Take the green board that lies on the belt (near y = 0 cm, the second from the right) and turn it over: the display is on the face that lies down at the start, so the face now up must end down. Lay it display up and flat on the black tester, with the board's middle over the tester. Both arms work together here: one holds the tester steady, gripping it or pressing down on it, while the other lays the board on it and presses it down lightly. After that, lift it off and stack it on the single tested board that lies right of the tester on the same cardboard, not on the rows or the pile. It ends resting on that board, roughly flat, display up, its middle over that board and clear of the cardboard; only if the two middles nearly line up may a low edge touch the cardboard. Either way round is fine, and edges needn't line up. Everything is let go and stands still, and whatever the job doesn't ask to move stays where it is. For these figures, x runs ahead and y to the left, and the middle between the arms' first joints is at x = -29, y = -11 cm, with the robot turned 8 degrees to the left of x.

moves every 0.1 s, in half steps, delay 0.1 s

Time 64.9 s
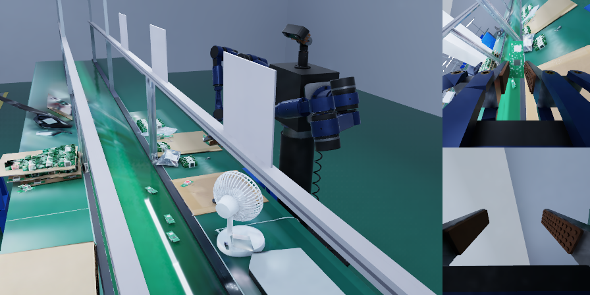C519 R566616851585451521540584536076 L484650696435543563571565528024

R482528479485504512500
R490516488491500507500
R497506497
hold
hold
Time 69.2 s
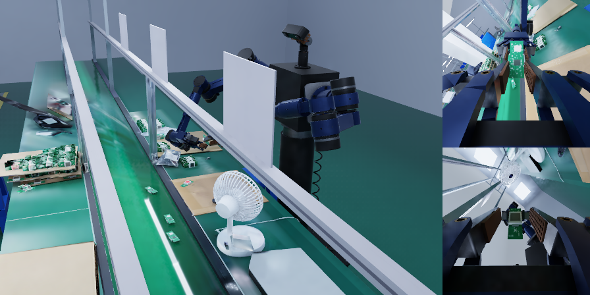C519 R478654702550483415571565529045 L484650696435543563571565528024

R501498496
R503498497
R503500497
R501500496
R502498494
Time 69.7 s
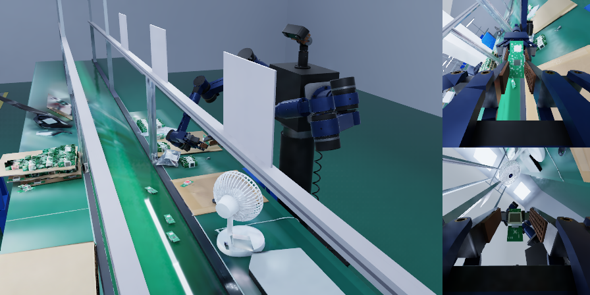C519 R479654701551483416571565529045 L484650696435543563571565528024

R502498494
R503498497
R503500497
R501500496
R501498496
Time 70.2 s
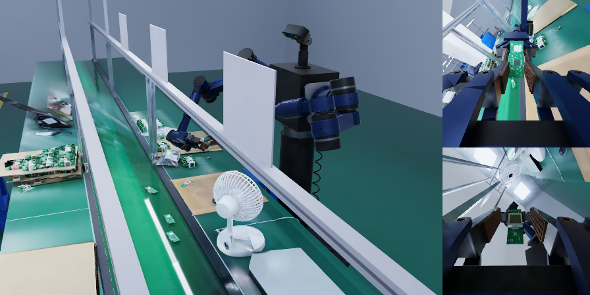C519 R480654700551483416571565529045 L484650696435543563571565528024

R503498497
R503500497
hold
hold
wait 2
R500500500500500500460
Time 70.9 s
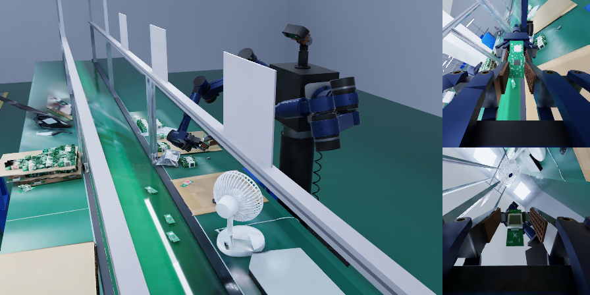C519 R480653699551483416571565529045 L484650696435543563571565528024

R498500499500500500460
R500500500500500500468
R500500500500500500477
R500500500500500500477
R500500500500500500477
L500500500500500500540
L500500500500500500540
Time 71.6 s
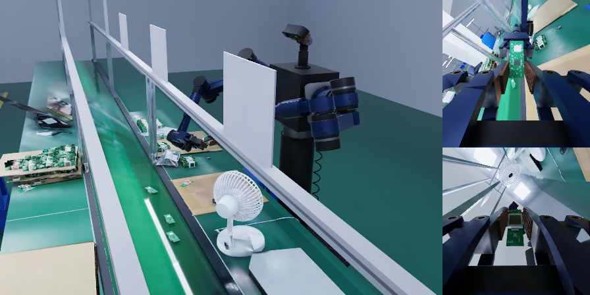C519 R480653699551483415571565529024 L484650696435543563571565528026

L500500500500500500540
L498500499500500500527
L500500500500500500512
L502500501500500500506
hold
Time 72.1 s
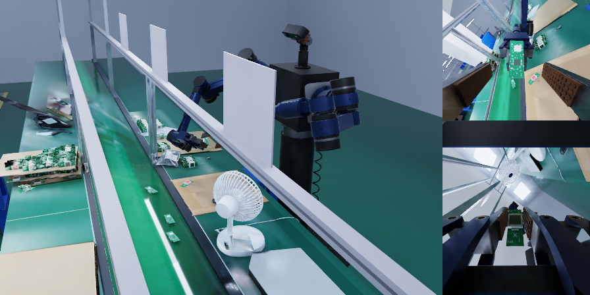C519 R480653699551483415571565529024 L484650696435543563571565528073

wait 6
L498500499
L495502496501496496500
L490506492505490491500
L485510488509488488500
L483512483510484484500
L478516479513478481500
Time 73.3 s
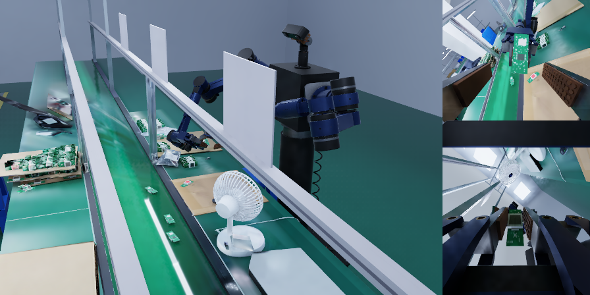C519 R480653699551483416571565529024 L482652694434545560573558537073

L477518477514476479500
L476520472517474476500
L475524468520468473500
L474528465521464471500
L475530463522462470500
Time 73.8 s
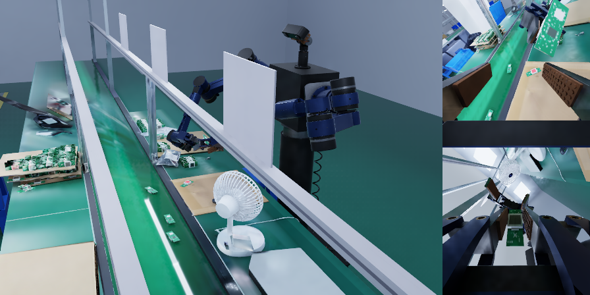C519 R480653699551483416571565529024 L476657687430551550570536562073

L478532460524460470500
L481534459526456469500
L483538458527452467500
L488538457526450469500
L493540455526448469500
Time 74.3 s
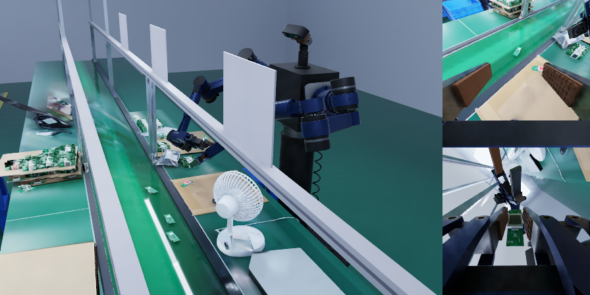C519 R480653699551483416571565529024 L470668674430564532537494593073

L497542454527446467500
L503542456528444470500
L509540457527440472500
L515540459525440471500
L521540461524438470500
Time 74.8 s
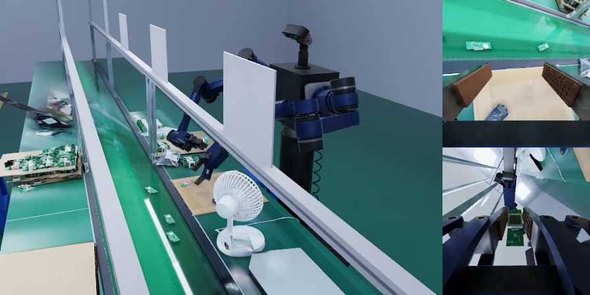C519 R480653699551483416571565529024 L471679661438578514477466591073

L526538463523436472500
L531534468522438474500
L534532470520438475500
L540530472517436476500
L544526478514436478500
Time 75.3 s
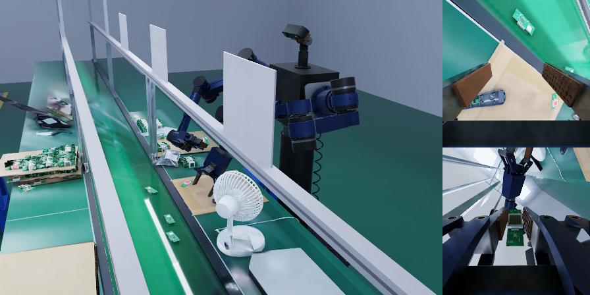C519 R480653699551483416571565529024 L479689651457590498421463549073

L545520480512438479500
L546518485510440478500
L549514488507442479500
L550510492505444481500
L548506496504446482500
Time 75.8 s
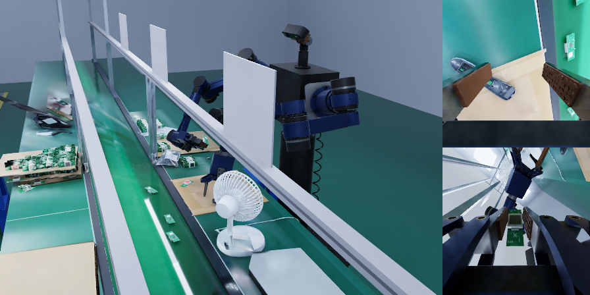C519 R480653699551483416571565529024 L493695646481598489402480491074

L547502498502448484500
L545500499499452485500
L542498502498456487500
L542496502498458487500
L539494504498462487500
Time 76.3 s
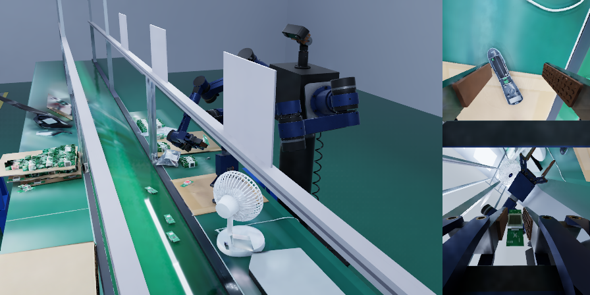C519 R480653699551483416571565529024 L504695645501599485414493449074

L533494503496466488500
L528494504495472490500
L525494507496476492500
L521494506498480493500
L516494504498484495500
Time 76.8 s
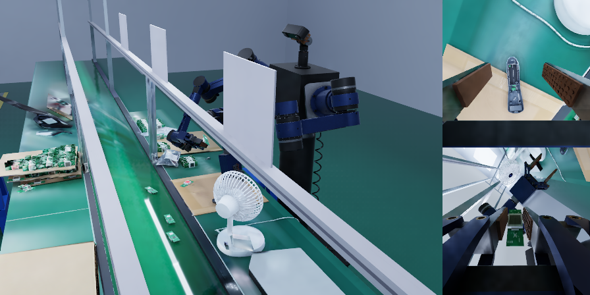C519 R480653699551483416571565529024 L514693646517597485435499424074

L510496502497488497500
L506498502499494497500
hold
hold
hold
